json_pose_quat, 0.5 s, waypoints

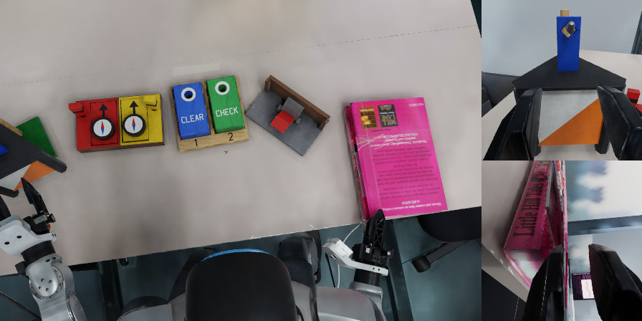R 149 -270 48, 95 -32 -2, -2 -11 99, 18. L 243 371 167, 92 38 3, 38 -93 1, 43. Camera 81 0 921, 22 -2 -97, -10 -100 0
{"right": {"position": [0.149, -0.270, 0.048], "rotation": [0.546, 0.603, 0.383, 0.438], "gripper": 0.018}, "left": {"position": [0.243, 0.371, 0.167], "rotation": [0.136, -0.682, -0.137, -0.705], "gripper": 0.043}}

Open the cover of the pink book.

{"right": {"position": [0.148, -0.272, 0.049], "rotation": [0.543, 0.607, 0.381, 0.438], "gripper": 0.000}, "left": {"position": [0.244, 0.371, 0.167]}}
